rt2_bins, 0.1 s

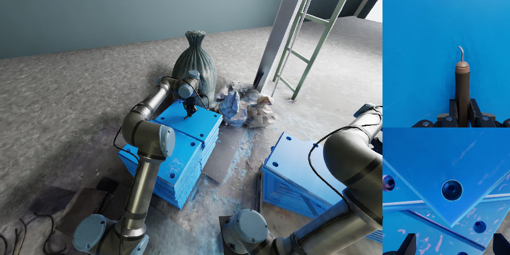R 258 -991 535, 0 2 -100, 100 7 0, 87. L 723 -90 457, -5 5 -100, -71 -71 0, 17. Camera -126 -62 1236, 68 -3 -73, -4 -100 1

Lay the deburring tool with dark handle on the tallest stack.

0 128 128 128 128 128 128 0 128 128 127 128 128 128 254
